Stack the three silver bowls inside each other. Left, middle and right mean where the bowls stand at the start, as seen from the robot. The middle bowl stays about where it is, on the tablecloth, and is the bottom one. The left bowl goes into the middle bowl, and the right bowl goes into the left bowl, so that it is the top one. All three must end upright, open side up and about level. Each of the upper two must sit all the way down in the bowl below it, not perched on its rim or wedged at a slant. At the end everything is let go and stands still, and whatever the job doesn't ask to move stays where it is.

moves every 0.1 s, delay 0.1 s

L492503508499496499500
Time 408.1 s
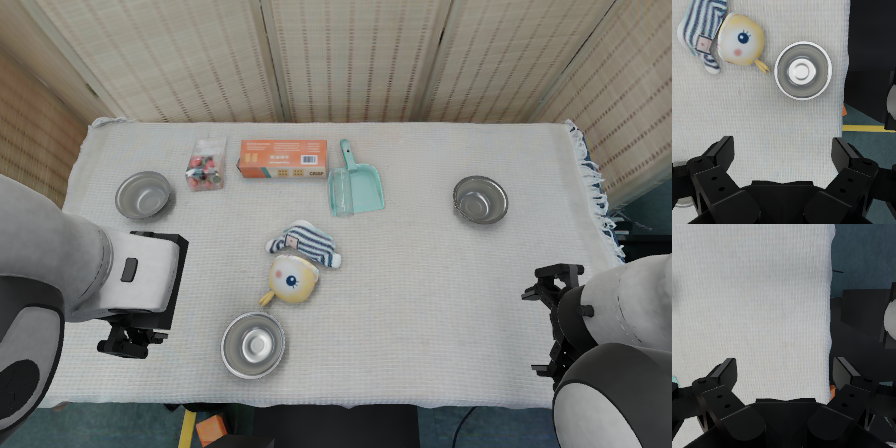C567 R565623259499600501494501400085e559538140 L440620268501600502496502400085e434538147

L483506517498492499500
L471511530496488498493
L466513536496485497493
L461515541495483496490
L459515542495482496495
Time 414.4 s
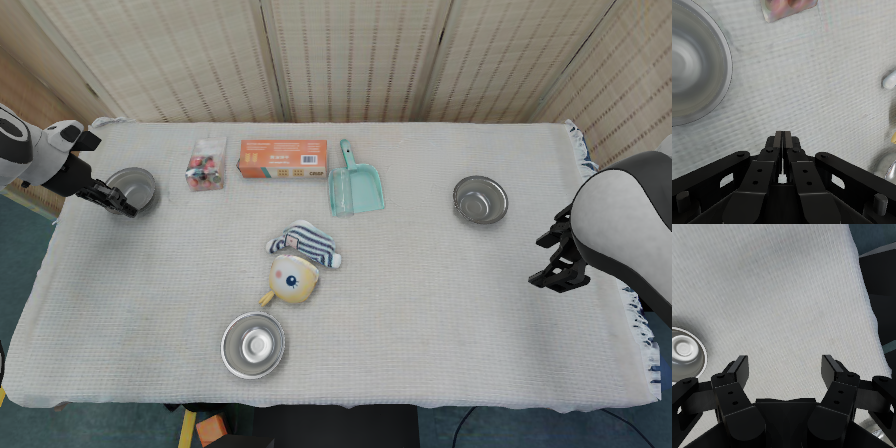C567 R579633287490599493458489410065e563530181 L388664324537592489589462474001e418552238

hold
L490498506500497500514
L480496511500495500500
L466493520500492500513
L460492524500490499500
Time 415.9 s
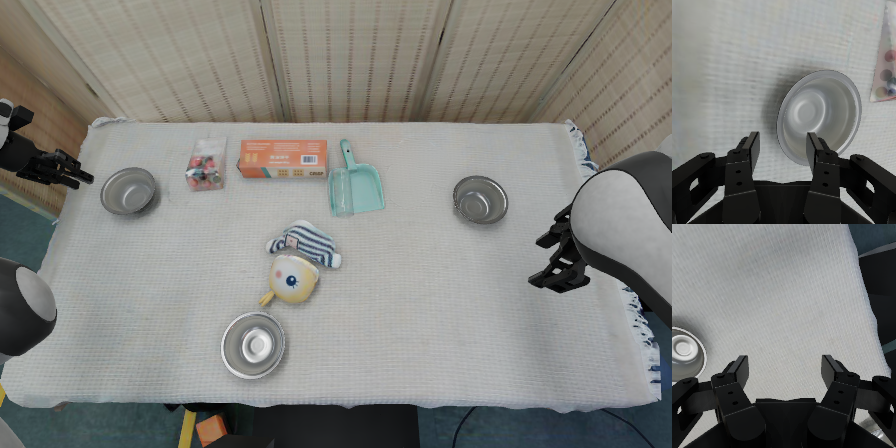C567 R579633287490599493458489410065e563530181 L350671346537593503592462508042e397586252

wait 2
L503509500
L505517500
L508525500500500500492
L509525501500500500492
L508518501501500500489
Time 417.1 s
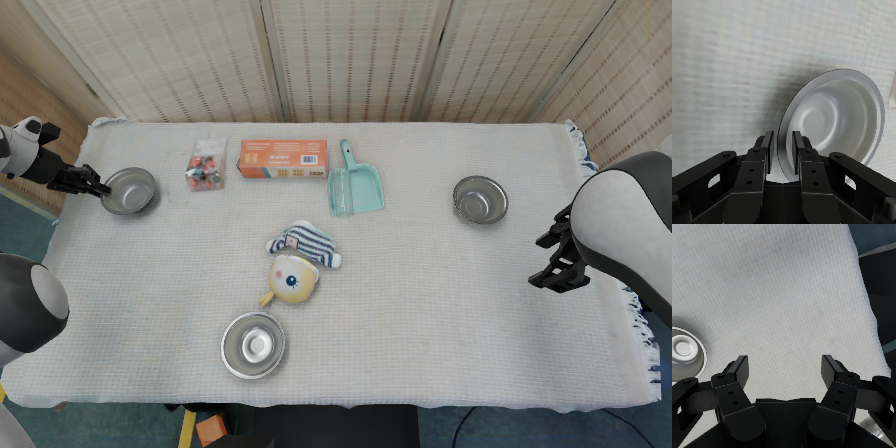C567 R579633287490599493458489410065e563530181 L354684347538593503592462508016e398588253

L501502500500500500486
L501501500500500500491
L501501500500500500491
L501501500500500500491
L501490500
L501478500
L506462494
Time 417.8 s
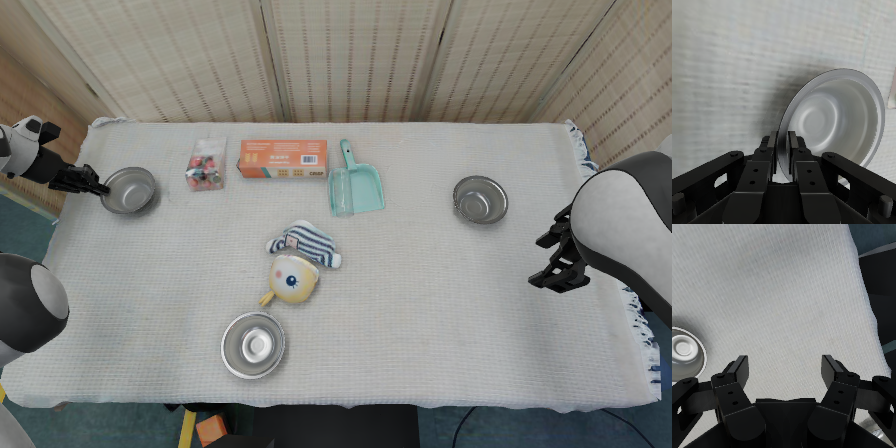C567 R579633287490599493458489410065e563530181 L354683347538593503592462508009e399587253

L510455488
L525465474
L537477465500501500491
L544493457500506501491
L543498458500509501491
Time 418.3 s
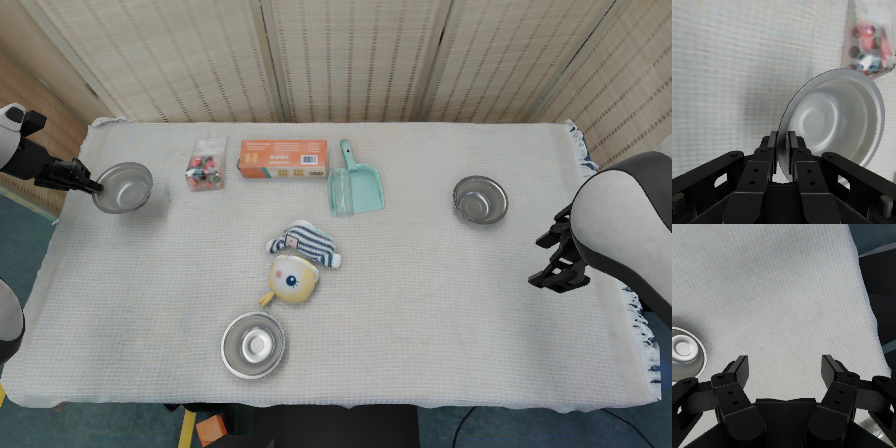C567 R579633287490599493458489410065e563530181 L366665336538592502592462506009e408564244

L541500459500510500491
L542500458501510500491
R506503510499504501500 L542499458501510501491
R511507521498508502500 L542499458500510501491
R519512538496512503494 L542499459500510500491
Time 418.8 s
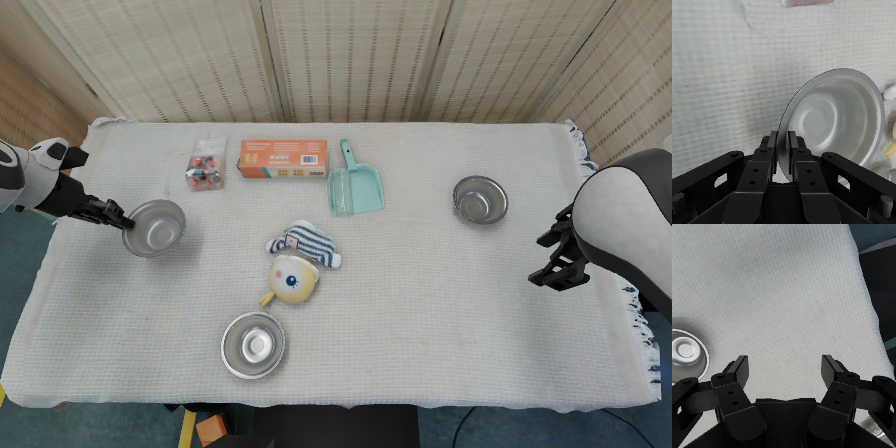C567 R580633289488599493454488412065e563530184 L389665314537593495592462489009e420545230

R521515545495515503494 L541499460500510500491
R523516551494517504490 L541499459501510501491
R525518553494518504495 L542499459501510501491
R526521555494519504491 L542499459500509500491
R524523555494519504500 L541499460500509500491
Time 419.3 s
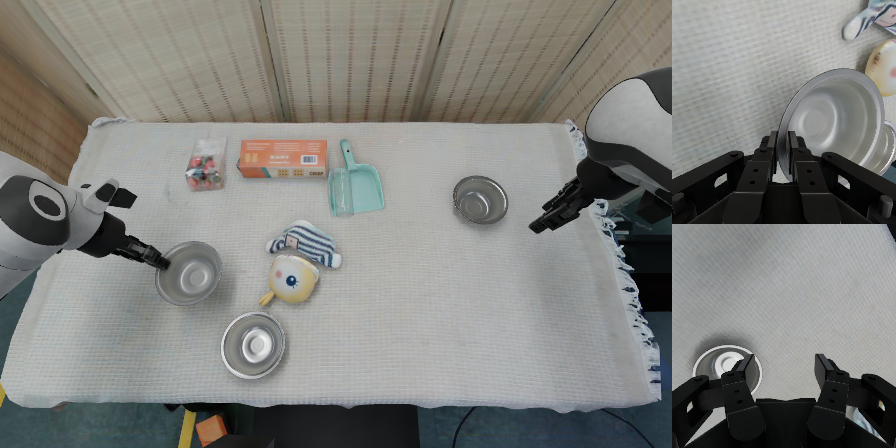C567 R591641310480598490433479429054e569537210 L410665295536593489589462473009e427536214

R522526552494519505490 L541498461500510501491
R522529551494518504495 L542498460501510501491
R519535546494518504494 L539499463500507500491
R514538542495517504500 L535501466500504500491
R506536527496514503500 L527503474
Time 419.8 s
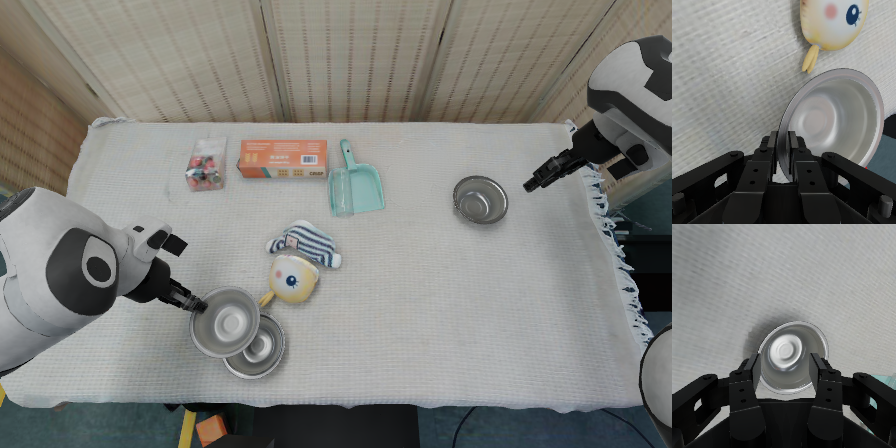C567 R603660339468594490413466463043e579561239 L434665272533593482582462457009e433530195

R502532516496511502500 L523503480
R498520506498506501500 L513504489
R498513504 L507504496
R499506501 L501502501
R499502500
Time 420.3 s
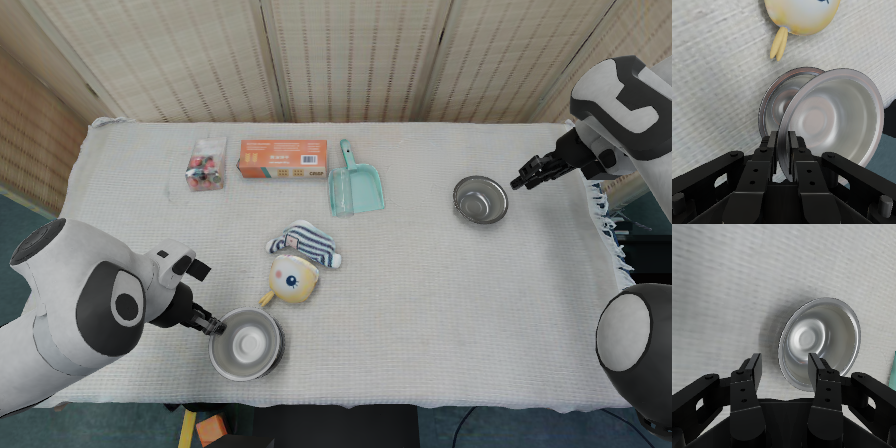C567 R604672345464593491410463477042e582573246 L442667264533593482582463457009e434530188

hold
hold
hold
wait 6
R498509502 L500506500
R495517504 L500513501499500498491
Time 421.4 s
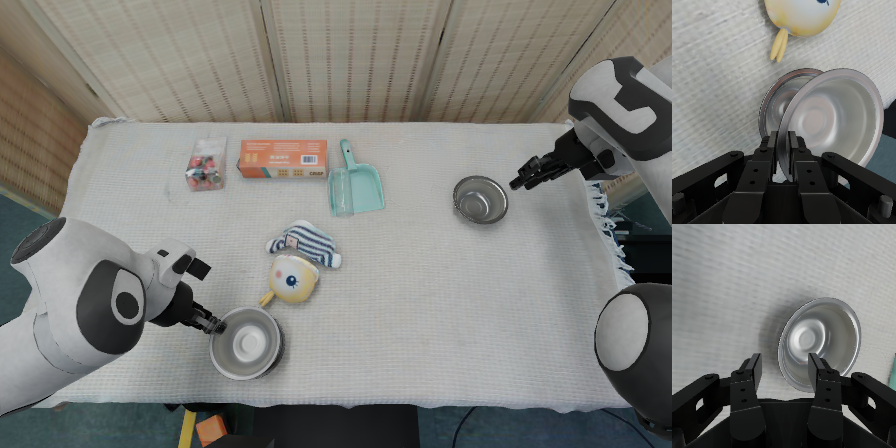C567 R604672345464593491410463476042e582573246 L442667265533593482582462457009e434530188

R493525505500500500492 L500521502
R491524504500500500492 L500523503499500498491
R493517501500500500488 L501520502
R494512500501500500494 L501517501
R497506500501501501485 L500512501
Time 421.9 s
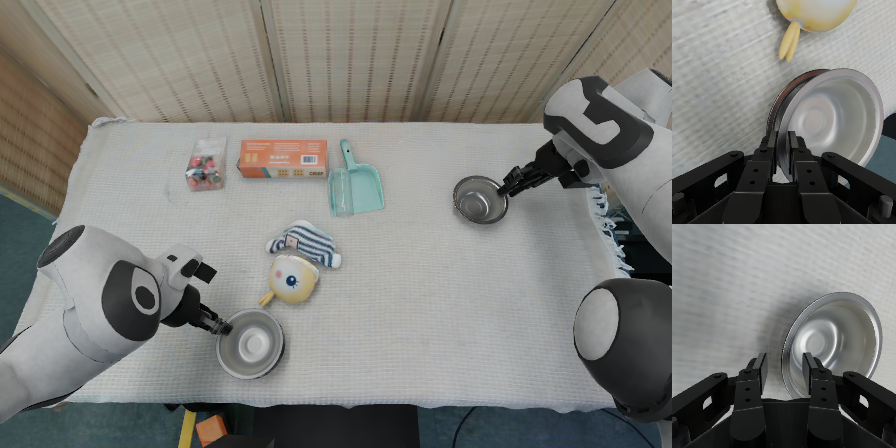C567 R600683346465593489410463476030e582578249 L442677265536591480581459457009e434531200

R498504500500501501490 L501508500
R499501500500500500475 L500504500
R499501500500500500482 L500503500
R499501500500500500484 L500501500501500500514
R500501500500500500490 L500499500500500500513
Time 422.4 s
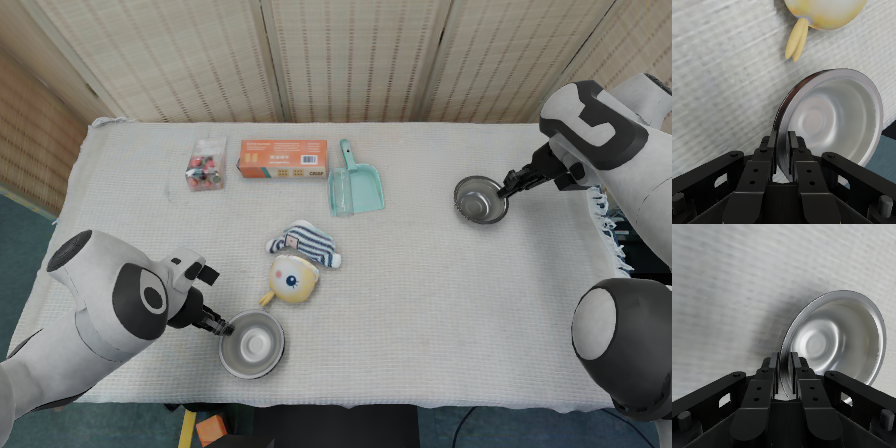C567 R599685346464593490410463476011e581579249 L442680265536591480581459457009e434532204

R500501500500500500490 L498493501500500500518
R500501500500500500490 L496487502500500500509
L492477503500500500514
L491472503500500501511
L492474502500500501512
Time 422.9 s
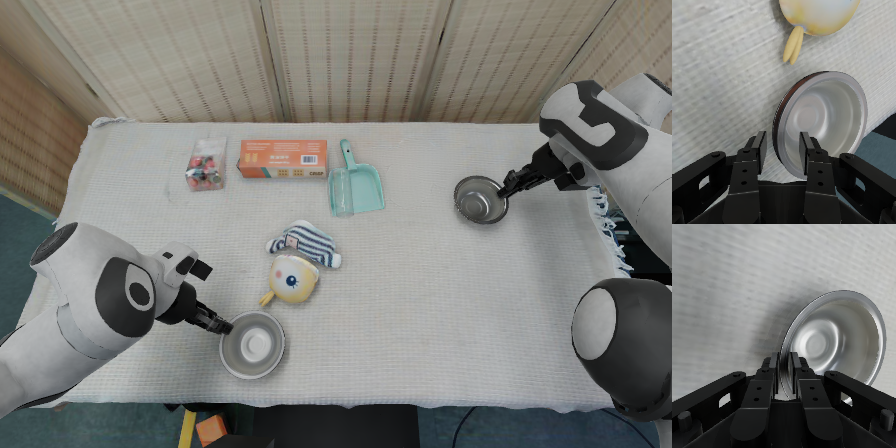C567 R599685346464593490410463476011e581579249 L441676266536591481580459457030e433531200

L496480501
L498492499
L498498499
L499501498
hold
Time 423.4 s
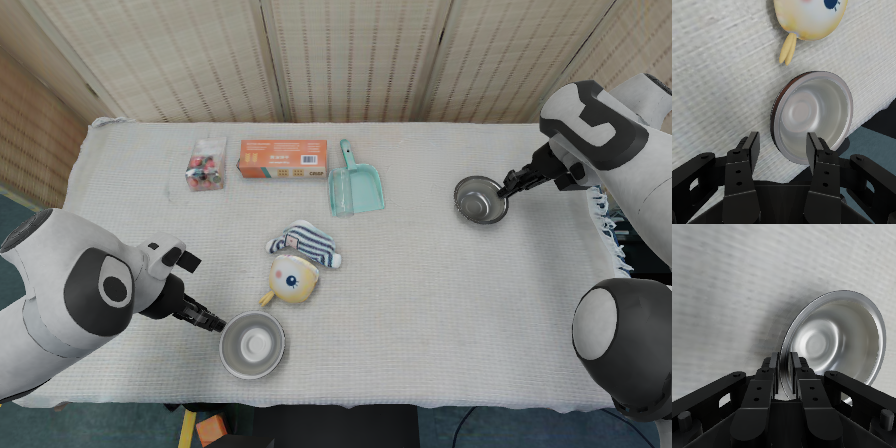C567 R599685346464593490410463476011e581579249 L439667267536591481580459457042e433530192

hold
hold
R500489500 L496490499
R500477500 L493479499
R498456499 L479469497500500500507
R496444497 L466469496499500500507
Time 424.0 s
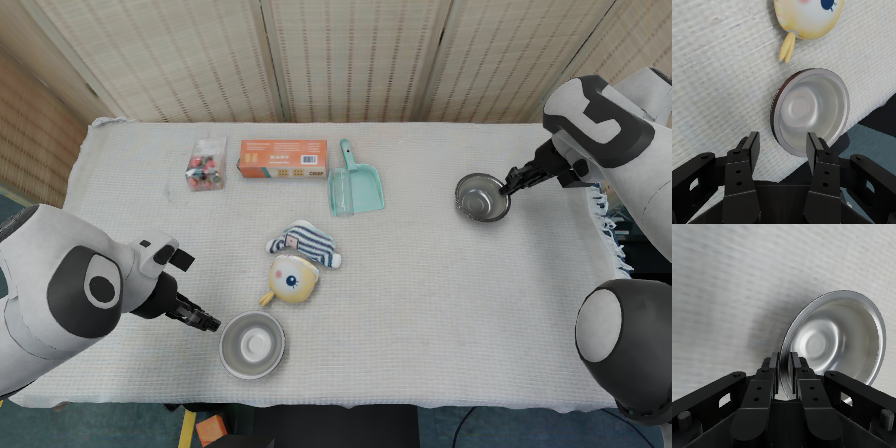C567 R599682346465593490410463476011e581577249 L438664267536592481581460457042e433530189

R482448487 L451477494499500500520
R469457478 L446481494500500499516
R454477469 L445487493500500499526
R450489466 L447490493499501500517
R449500464 L458495496499501500519
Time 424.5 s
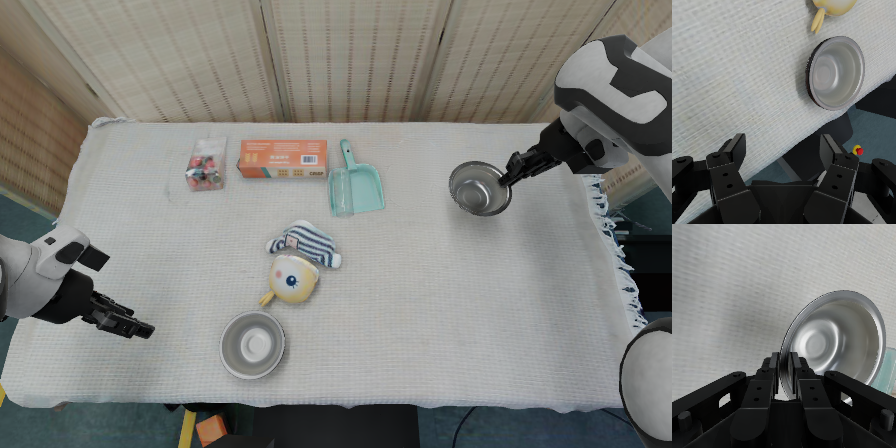C567 R585659337464593489410463476011e574557237 L410651264536591481581459458068e431530183

R448499466 L466497497500501500513
R449496466 L478499498
R449496465 L485499498
R449498465 L495500500
R449498466
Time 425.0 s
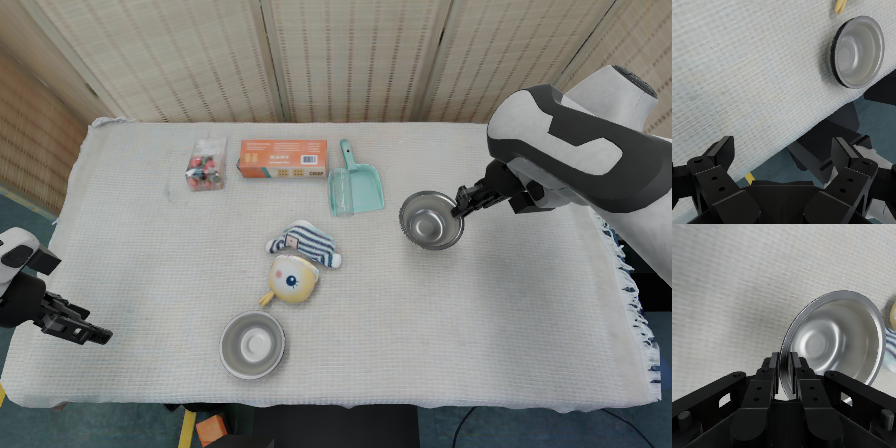C567 R557659319465593489410463476011e564543222 L397650262535592481581460457084e428530187

R449498467
R449498467
R449498466
R449498466
R450497466
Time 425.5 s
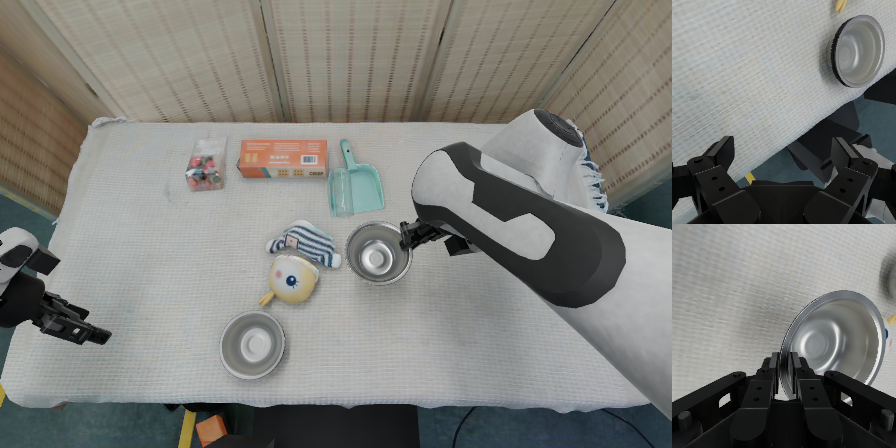C567 R533659303465593489410463476011e558536210 L396650262536592481581460457084e428530187

R450497467
R449498466
R449498467
R450498467
R450498467
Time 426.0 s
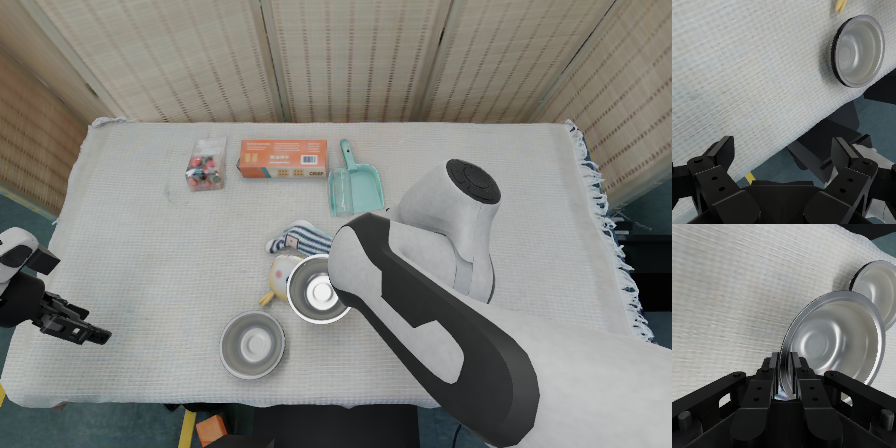C567 R505659285465593489410463475011e553533199 L396650262536591481581460457084e428530187

R450498466
R450499467
R454502471
R458506473
R471513482
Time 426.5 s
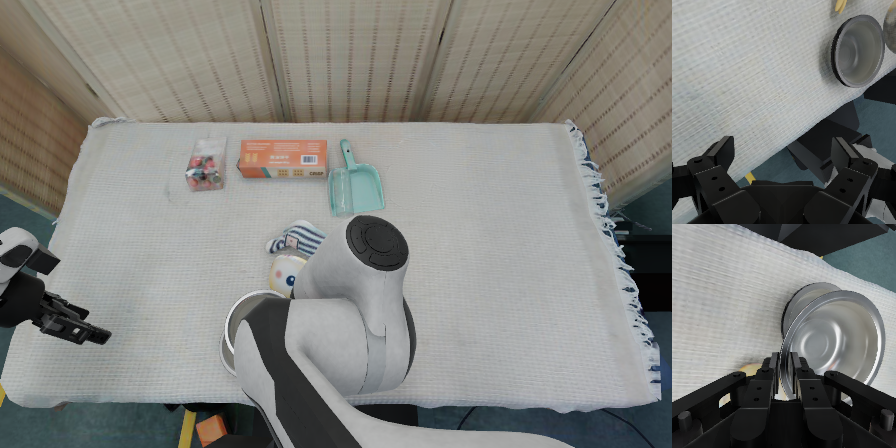C567 R476659266465593489410463475011e548532193 L396650262536591481581460457084e428530187

R481517489
R493514497
R497508499
hold
hold
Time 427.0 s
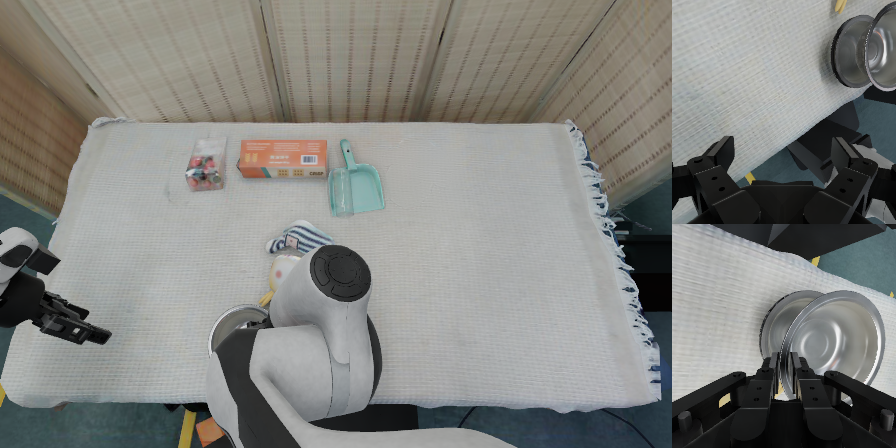C567 R469666262465593490410463476011e545534197 L396650262536591481581460457084e428530187

hold
hold
R501505499
R503511498500501502490
R503520499499501503490
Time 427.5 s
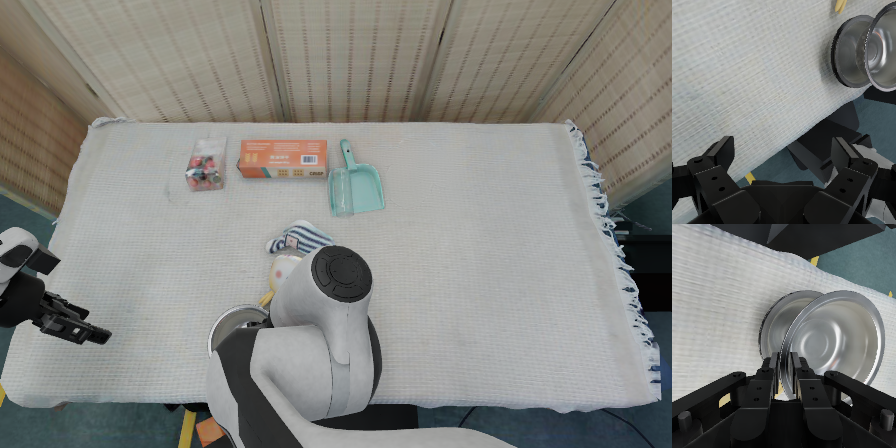C567 R469666262464593490410463476011e545534197 L396650262536591481581460457084e428530187

R502523500
R499519501
R498515501
R499510500
R500508501
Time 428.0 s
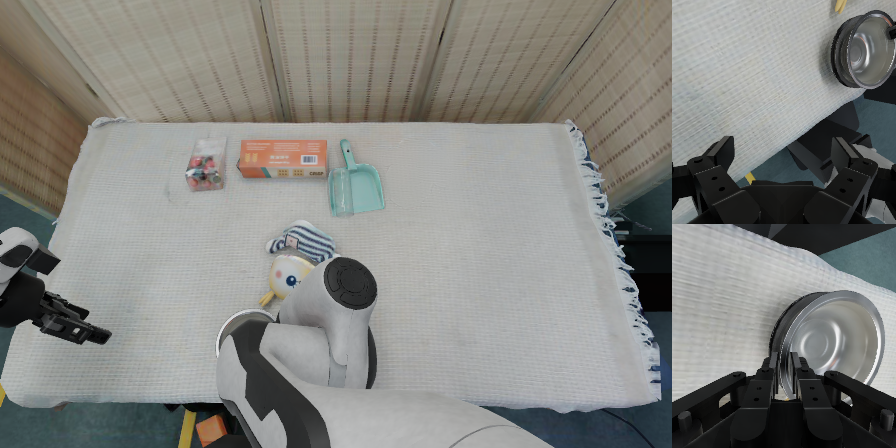C567 R470677261462592489411461477011e541537205 L396650262536591481581460457084e428530187

R500504501
R499502501
R500500500500500501514
R500499500500500501512
R503494501500500501522
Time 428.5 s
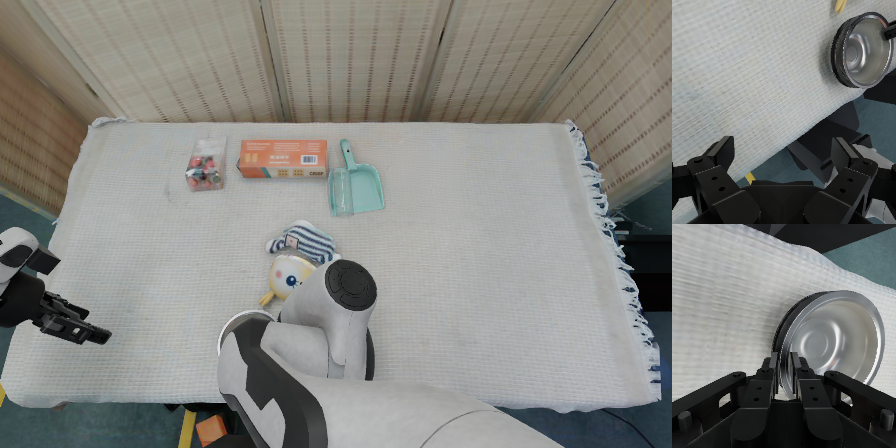C567 R470678261462592489411460477011e540538206 L396650262536591481581460457084e428530187

R505489501500500500514
R508479501500500500533
R510473501499500499528
R510469501499500500540
R510470501499499500540
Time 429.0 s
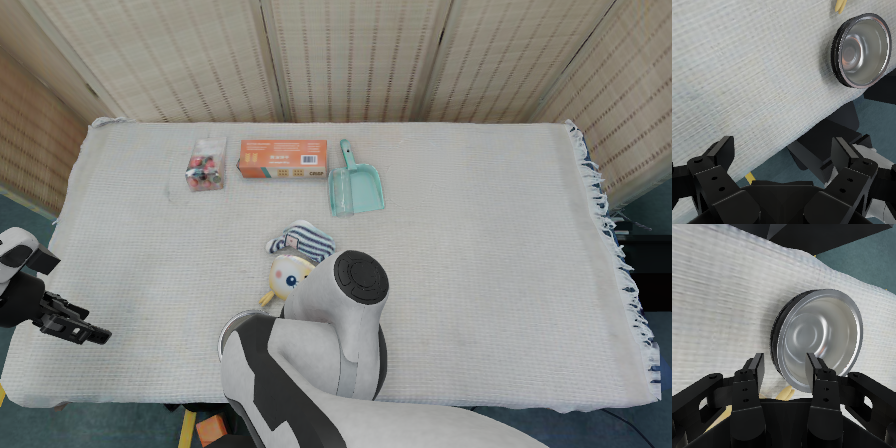C567 R472671262461591490411460477038e544535200 L396650262536591481581460457084e428530187

R508478500500500499538
R506485499500500499529
R503494499500500499520
R502499499499500500511
R502500500
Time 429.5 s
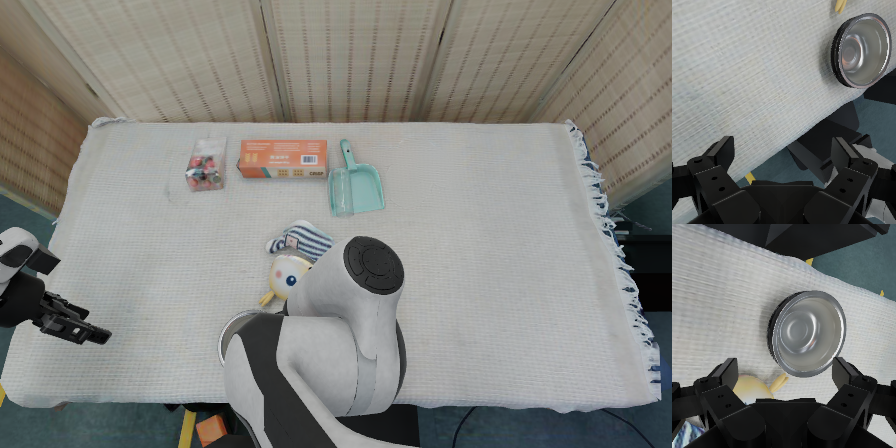C567 R474660263461591490412460476083e548532192 L396650262536591481581460457084e428530187

hold
hold
hold
hold
hold
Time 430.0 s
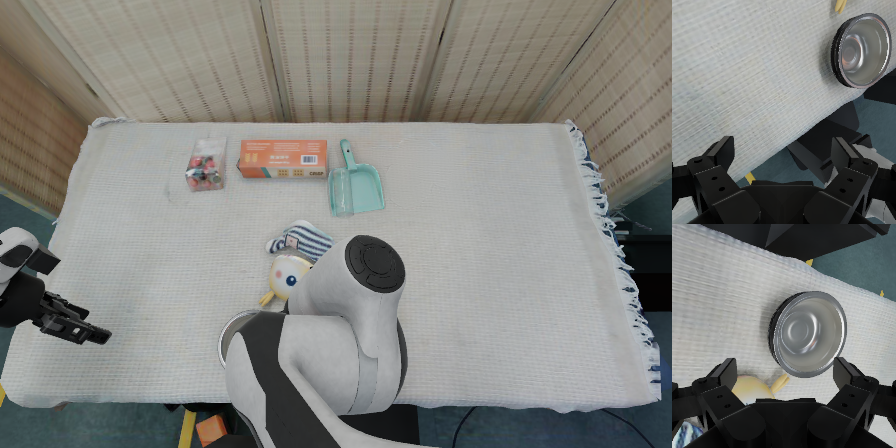C567 R475661263461591489412460477085e548532192 L396650262536591481581460457084e428530187

hold
hold
hold
hold
hold
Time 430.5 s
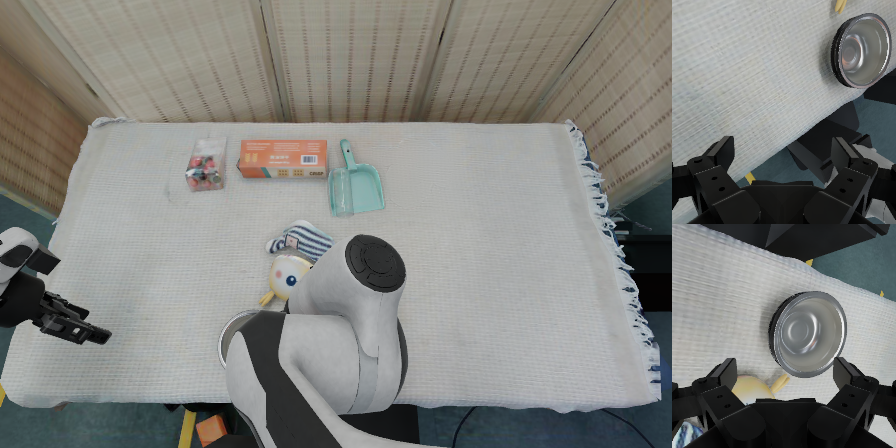C567 R475660263461591489412459477085e548532192 L396650262536591481581460457084e428530187

hold
hold
hold
hold
hold
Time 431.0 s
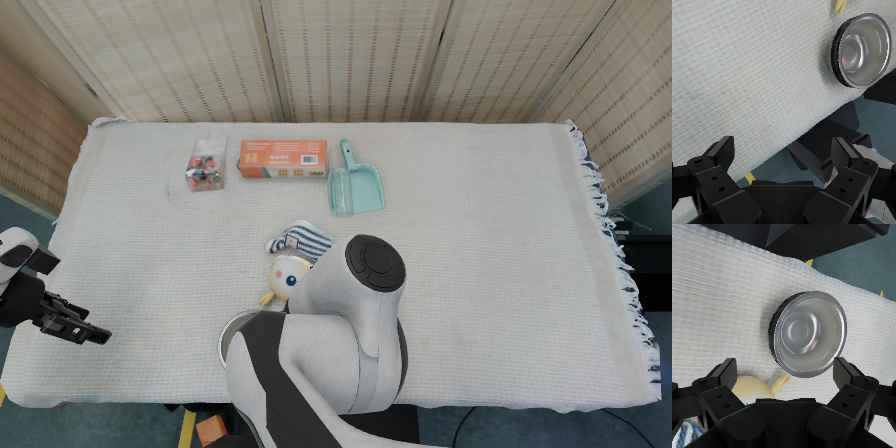C567 R475660263461591489412459477085e548532192 L396650262536591481581460457084e428530187

done
